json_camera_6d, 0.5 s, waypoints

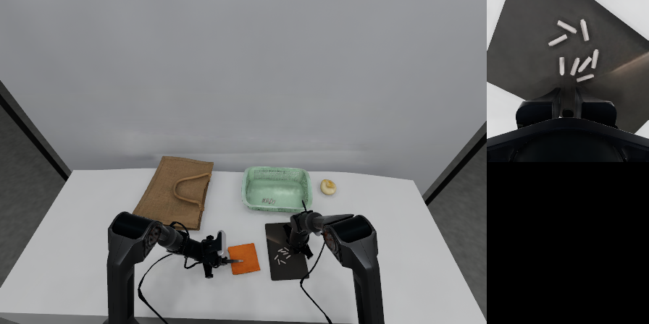R 197 334 997, 1 66 75, -56 -62 55, 16. L -73 363 954, 63 48 62, -6 -76 65, 13. Camera 989, -2 -67 -74
{"right": {"position": [0.197, 0.334, 0.997], "rotation": [-0.829, 0.425, -0.364, -0.559, -0.619, 0.551], "gripper": 0.016}, "left": {"position": [-0.073, 0.363, 0.954], "rotation": [-0.777, 0.445, 0.444, -0.062, -0.757, 0.651], "gripper": 0.013}}

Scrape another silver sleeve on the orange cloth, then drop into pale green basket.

{"right": {"position": [0.181, 0.352, 0.988], "rotation": [-0.825, 0.429, -0.367, -0.564, -0.603, 0.564], "gripper": 0.016}, "left": {"position": [-0.073, 0.363, 0.954], "rotation": [-0.778, 0.444, 0.444, -0.061, -0.757, 0.651], "gripper": 0.000}}
